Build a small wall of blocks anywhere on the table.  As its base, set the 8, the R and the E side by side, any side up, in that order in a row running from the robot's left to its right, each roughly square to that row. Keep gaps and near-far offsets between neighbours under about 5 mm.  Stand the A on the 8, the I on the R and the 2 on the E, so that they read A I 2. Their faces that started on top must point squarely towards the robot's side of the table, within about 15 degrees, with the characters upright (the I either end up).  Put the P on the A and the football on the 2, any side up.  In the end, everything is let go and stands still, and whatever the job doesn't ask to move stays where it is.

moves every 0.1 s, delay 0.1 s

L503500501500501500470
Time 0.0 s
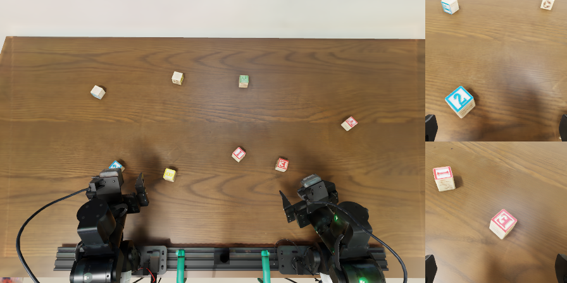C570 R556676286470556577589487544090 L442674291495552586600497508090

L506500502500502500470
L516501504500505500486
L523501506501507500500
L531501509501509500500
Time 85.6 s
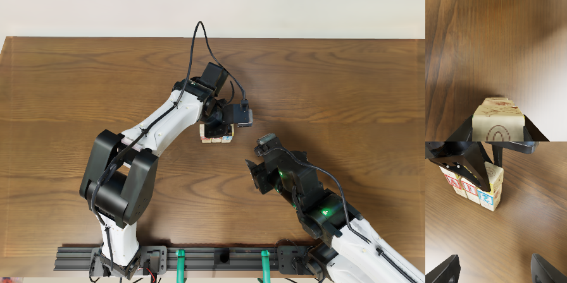C570 R528668303459565564585502553054 L515683327546589500501499400030

L499501501
hold
hold
L500500501500499500525
L500500501500500500525
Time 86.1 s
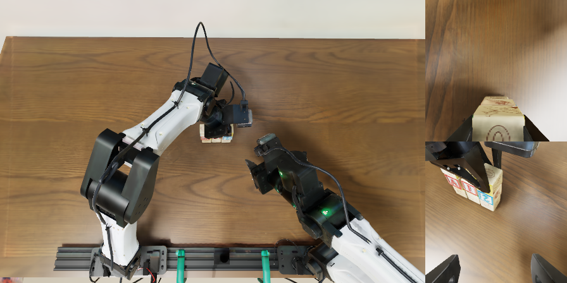C570 R528668303459565564585502553054 L515683327546589500502499400038

L500500501500500500516
hold
hold
hold
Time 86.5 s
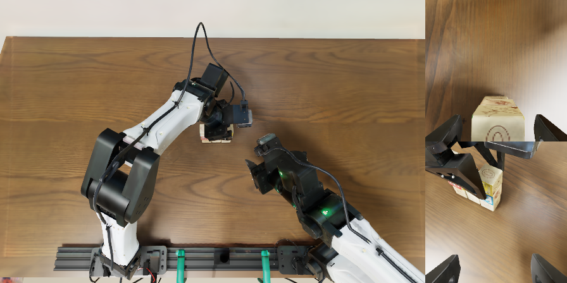C570 R528668303459565564585502553054 L515683327546589500502499400053

L503480506504500498500
L505461511507500497500
L504450510507499496500
L503443508508498496500
L493452496505492495500
L486462487503487494500
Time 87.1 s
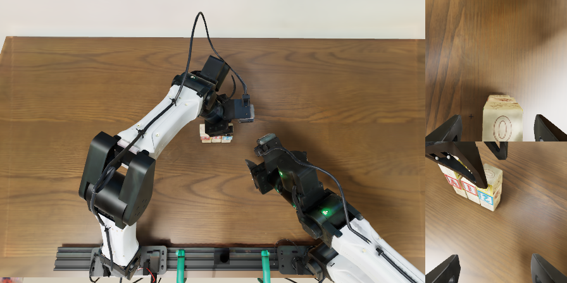C570 R528668303459565564585502553054 L515674327546589502504501400053

L476472478502478491500
L469480474502471489500
L461484471501465487500
L459485471502461486500
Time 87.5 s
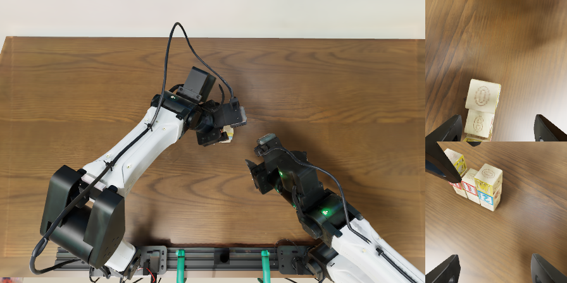C570 R528668303459565564585502553054 L507669320553582519527505404053

L458490470502459486500
L457495471502458487500
L456499473502458488500
L457500476503458489500
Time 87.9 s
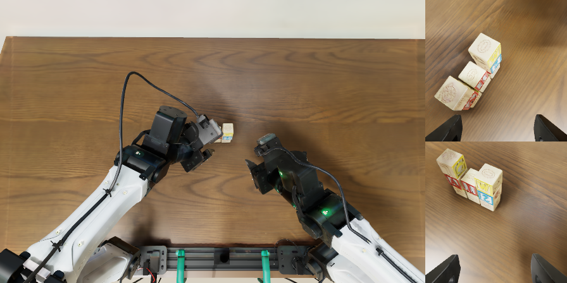C570 R528668303459565564585502553054 L494667309552573545562504422053

L461500481504462491500
L467500485504467493500
L474500492503474495500
L480501496503480497500
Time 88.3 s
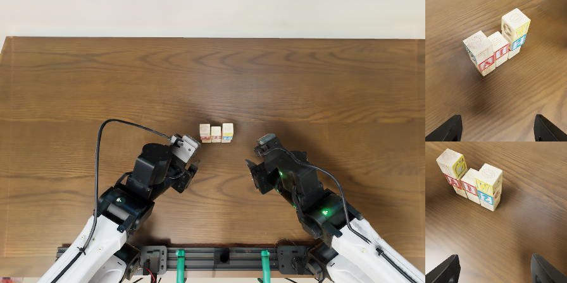C570 R528668303459565564585502553054 L485667302541567562583500445053

L486501499502487499500
L490500500502492500500
L493499501502495500500
L495499500502497500500
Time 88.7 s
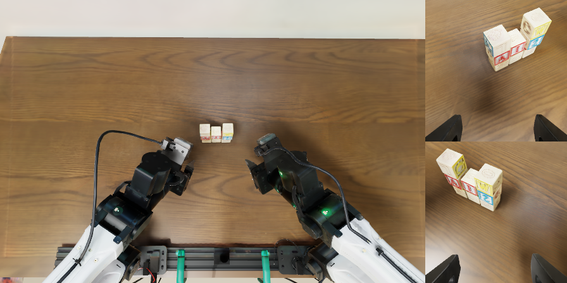C570 R528668303459565564585502553054 L482667302535566566588500453053

L496500499
L497499499
L498498500
hold
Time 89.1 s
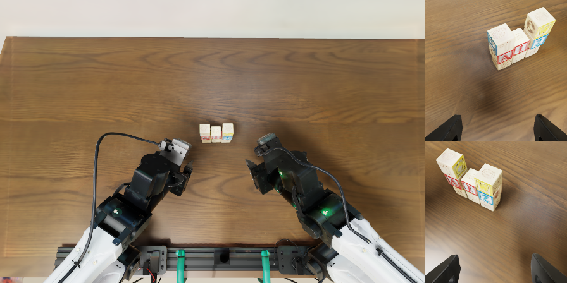C570 R528668303459565564585502553054 L482667302534566567589500454053

hold
hold
hold
hold
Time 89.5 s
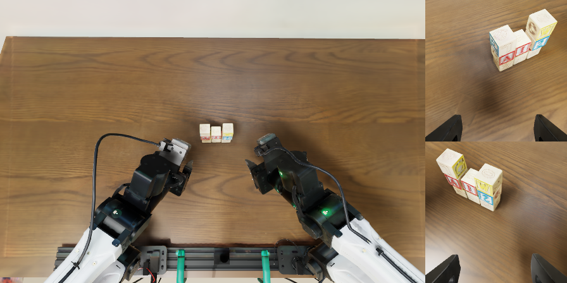C570 R528668303459565564585502553054 L481667302534566568589501455053

hold
hold
hold
hold
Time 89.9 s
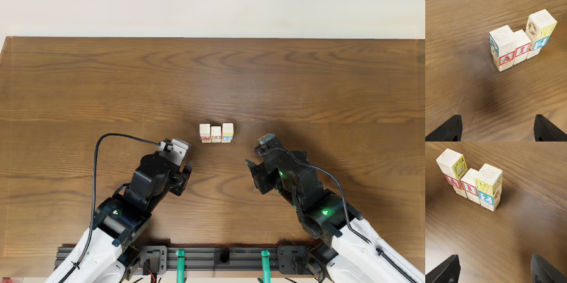C570 R528668303459565564585502553054 L481667302534566568589501455053

hold
hold
hold
hold
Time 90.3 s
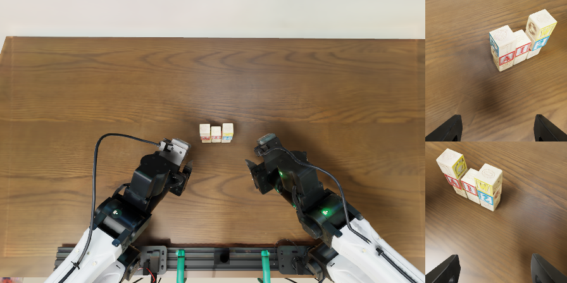C570 R528668303459565564585502553054 L481667302534566568589501455053

hold
hold
hold
hold
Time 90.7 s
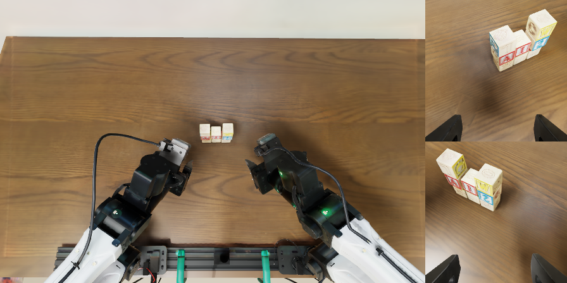C570 R528668303459565564585502553054 L481667302534565568589501455053

done
